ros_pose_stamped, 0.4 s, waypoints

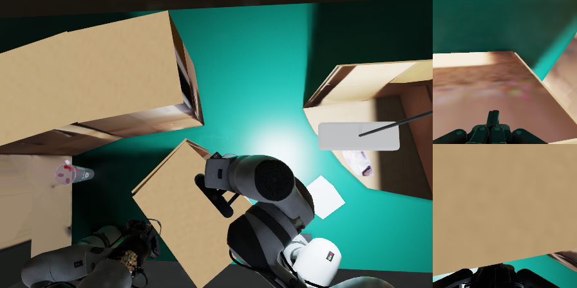R 324 -143 454, 4 34 -94, 74 62 26, 0. L 160 60 447, 30 -5 -95, 75 62 20, 1. Camera 320 -211 1257, 10 10 -99, 1 -99 -10
right_pose: {position: {x: 0.3243, y: -0.1432, z: 0.4540}, orientation: {x: -0.400, y: -0.900, z: -0.167, w: 0.050}}
right_gripper: {position: 0.0000}
left_pose: {position: {x: 0.1602, y: 0.0599, z: 0.4471}, orientation: {x: 0.431, y: 0.889, z: 0.042, w: 0.150}}
left_gripper: {position: 0.0005}

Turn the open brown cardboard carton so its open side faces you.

right_pose: {position: {x: 0.3034, y: -0.1209, z: 0.4868}, orientation: {x: -0.407, y: -0.893, z: -0.179, w: 0.068}}
left_pose: {position: {x: 0.1721, y: 0.0407, z: 0.4966}, orientation: {x: 0.440, y: 0.881, z: 0.038, w: 0.167}}
left_gripper: {position: 0.0000}
